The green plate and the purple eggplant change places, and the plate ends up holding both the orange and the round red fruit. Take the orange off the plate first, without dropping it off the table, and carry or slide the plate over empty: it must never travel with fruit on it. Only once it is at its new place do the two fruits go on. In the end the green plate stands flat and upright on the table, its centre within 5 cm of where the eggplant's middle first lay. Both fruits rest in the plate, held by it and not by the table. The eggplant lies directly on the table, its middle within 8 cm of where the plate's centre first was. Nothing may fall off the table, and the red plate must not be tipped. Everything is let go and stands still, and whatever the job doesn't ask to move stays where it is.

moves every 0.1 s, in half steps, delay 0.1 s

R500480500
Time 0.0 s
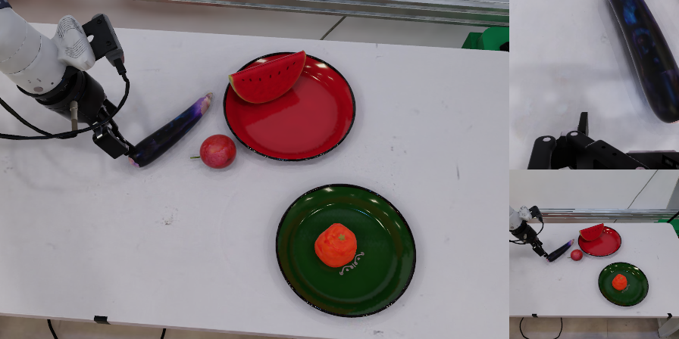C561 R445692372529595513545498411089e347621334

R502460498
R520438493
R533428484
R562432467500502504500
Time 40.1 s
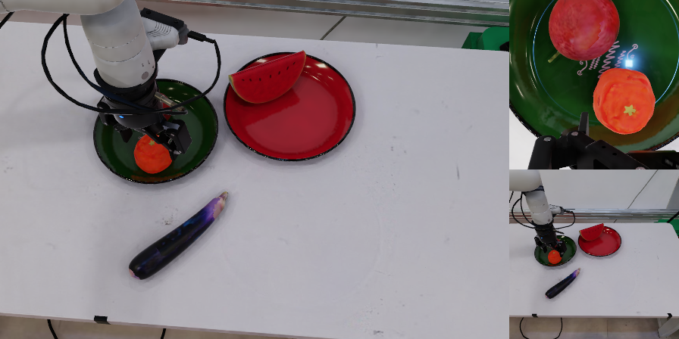C561 R459690362500600500592500461088e384589342

R541486398500526500500
R541496396500530500500
R539498404500530500500
R532500420500528500500
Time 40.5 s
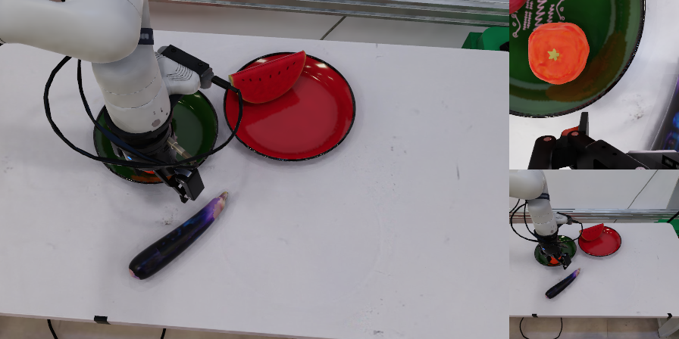C561 R467687342501600500584499445088e389583340

R526500433502528500500
R519500449502524500500
R516498459500520502500
R507500480500510502500
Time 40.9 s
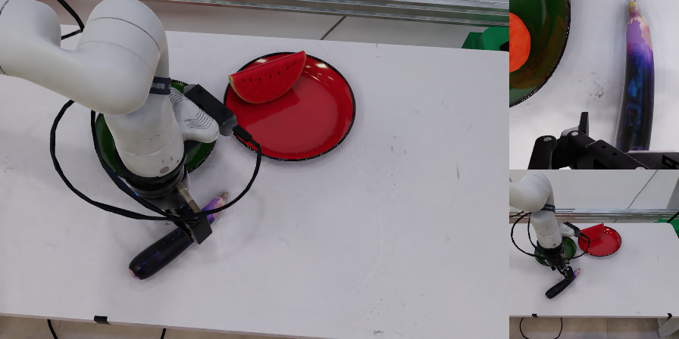C561 R472687329501600500573500431088e394580339

R502502494
hold
hold
hold
R502520498498502500480
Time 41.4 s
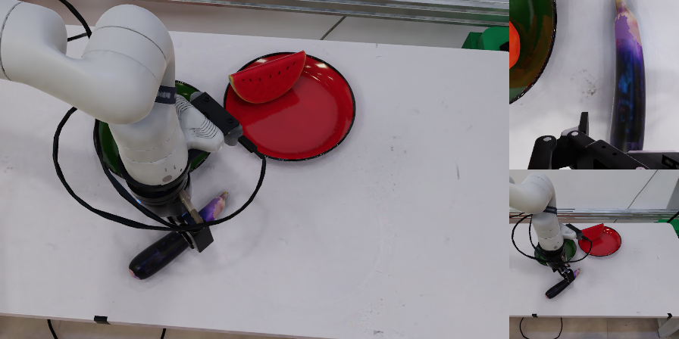C561 R473687327500600500571500429088e396579339

R504540494498504500480
R500544494498504500486
R498538496
R500530500
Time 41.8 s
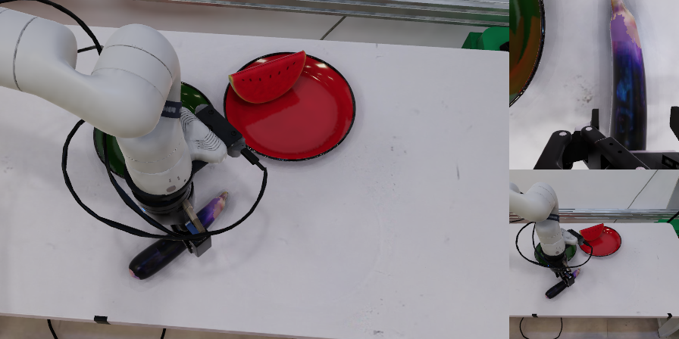C561 R473693326500600500569499428069e398582341

R500524500
R500522500
R498522498
R498514498
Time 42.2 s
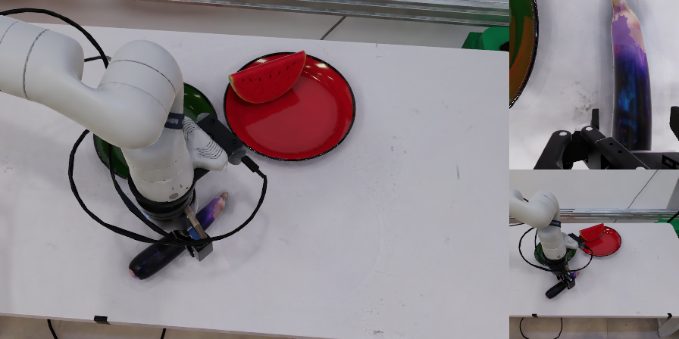C561 R473698326500600499569499428069e398584342

R498504500
hold
hold
R500500500500500500460
